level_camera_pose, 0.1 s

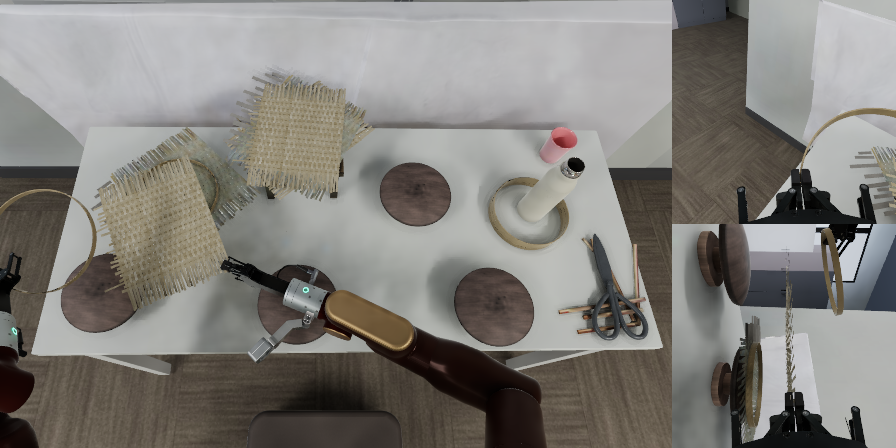R -193 839 276, -93 0 37, -1 -100 -3, 2. L -576 741 233, -52 39 76, 78 -16 61, 2. Camera 994, 3 91 40, 100 -3 0
R452710319407500537499400497002 L356685308448539576578484561002

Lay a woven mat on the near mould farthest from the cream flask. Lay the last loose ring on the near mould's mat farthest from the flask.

R444711313406500535499400498000 L355689307450543575578486561000
